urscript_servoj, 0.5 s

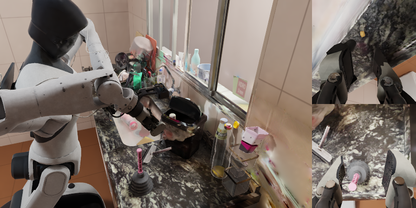R joints -44 44 70 -126 41 14 46, 369 -401 457, 67 0 -75, 0 -100 0, 52. L joints 128 58 -123 -132 -32 18 -42, 253 179 189, -2 3 -100, -76 -65 -1, 21. Camera 146 -1028 932, 28 82 -50, 95 -32 0
servoj([-0.7746, 0.7689, 1.2213, -2.1973, 0.7162, 0.2417, 0.8083]) # right
rq_move(146) # right
servoj([2.2318, 1.0170, -2.1422, -2.3096, -0.5516, 0.3133, -0.7402]) # left
rq_move(211) # left

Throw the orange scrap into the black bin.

rq_move(144) # right
servoj([2.3626, 1.0628, -2.1223, -2.2523, -0.5048, 0.3435, -0.6610]) # left
rq_move(210) # left
